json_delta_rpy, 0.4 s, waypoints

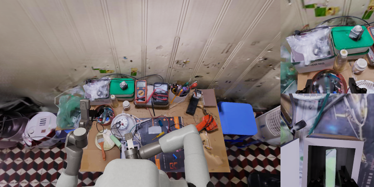R 204 13 44, 12 1 -99, 15 -99 1, 27. L 472 223 273, 81 -15 -56, -16 -99 2, 70. Camera 55 -35 1292, 44 -2 -90, -6 -100 -1

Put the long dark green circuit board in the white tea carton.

{"right": {"position": {"x": 0.6, "y": -4.9, "z": 39.6}, "rotation": {"roll": 0.1, "pitch": -0.2, "yaw": 0.8}}}
